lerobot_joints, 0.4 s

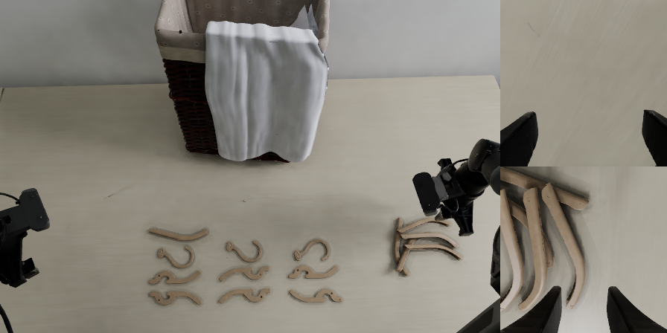R joints -20 109 -68 1 52 -114, 323 -419 69, 2 0 -100, 100 4 2, 34. L joints 30 84 -48 1 58 88, 205 427 124, 2 2 -100, -84 -54 -2, 79. Camera -2 3 855, 48 -1 -88, 0 -100 1
{"right_j1.pos": -19.9, "right_j2.pos": 109.1, "right_j3.pos": -67.9, "right_j4.pos": 1.2, "right_j5.pos": 52.5, "right_j6.pos": -113.7, "right_grip.pos": 34, "left_j1.pos": 29.6, "left_j2.pos": 83.8, "left_j3.pos": -48.4, "left_j4.pos": 0.8, "left_j5.pos": 57.7, "left_j6.pos": 88.0, "left_grip.pos": 80}

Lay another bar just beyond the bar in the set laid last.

{"right_j1.pos": -21.2, "right_j2.pos": 109.9, "right_j3.pos": -68.8, "right_j4.pos": 0.8, "right_j5.pos": 53.5, "right_j6.pos": -114.7, "right_grip.pos": 35, "left_j1.pos": 29.6, "left_j2.pos": 83.8, "left_j3.pos": -48.4, "left_j4.pos": 0.8, "left_j5.pos": 57.7, "left_j6.pos": 88.0, "left_grip.pos": 80}
